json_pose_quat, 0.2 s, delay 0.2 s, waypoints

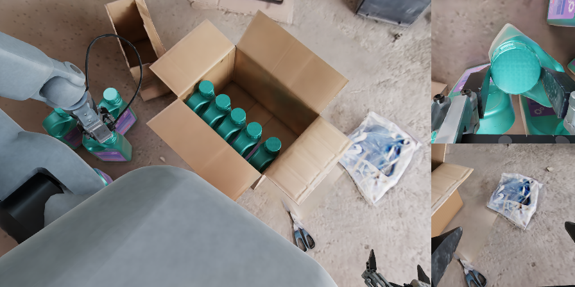R 300 -328 386, 79 22 -58, 29 -96 2, 101. L 156 469 216, -2 -5 -100, -96 27 0, 48. Camera 82 8 1184, 24 17 -96, 58 -81 0
{"right": {"position": [0.300, -0.328, 0.386], "rotation": [0.057, -0.877, -0.134, -0.457], "gripper": 0.101}, "left": {"position": [0.156, 0.469, 0.216], "rotation": [0.021, 0.604, -0.796, 0.014], "gripper": 0.048}}

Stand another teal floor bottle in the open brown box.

{"left": {"position": [0.156, 0.468, 0.222], "rotation": [0.024, 0.603, -0.797, 0.019], "gripper": 0.034}}
